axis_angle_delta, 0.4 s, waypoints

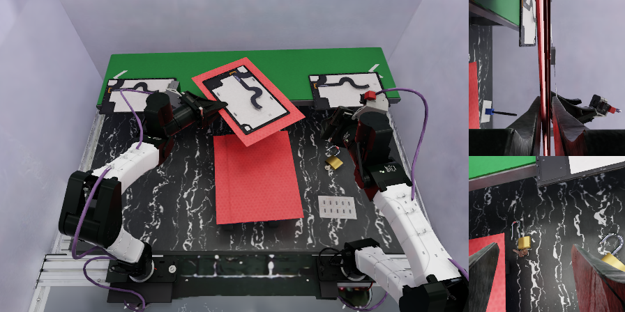R 333 -247 267, 95 6 -30, -4 -95 -32, 59. L 396 64 280, 66 -74 -9, 5 -8 100, 6. Camera -176 12 952, 51 2 -86, 0 -100 -3

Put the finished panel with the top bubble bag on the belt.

right position: 2.0 -1.5 0.0; rotation: 0.63 -0.43 -0.65 6.8; gripper: 5.8
left position: 11.0 -0.5 1.5; rotation: -0.01 -0.05 1.00 32.2; gripper: 0.0
